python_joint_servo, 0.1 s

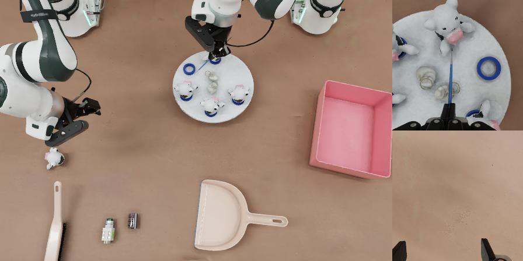R joints 36 15 -23 -116 22 118 -26, 519 -344 180, -19 19 -96, 41 -88 -25, 84. L joints -20 2 -39 -133 4 143 -8, 296 65 201, 9 -13 -99, -80 -61 1, 3. Camera 871 32 1047, -34 -2 -94, 0 100 -2
right.servo_j([0.626, 0.265, -0.406, -2.018, 0.386, 2.064, -0.446])
right.gripper.move(0.084)
left.servo_j([-0.344, 0.037, -0.676, -2.326, 0.062, 2.500, -0.131])
left.gripper.move(0.003)

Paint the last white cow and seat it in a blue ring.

right.servo_j([0.540, 0.301, -0.399, -2.015, 0.465, 2.093, -0.777])
right.gripper.move(0.085)
left.servo_j([-0.383, 0.013, -0.711, -2.336, 0.153, 2.488, -0.538])
left.gripper.move(0.000)
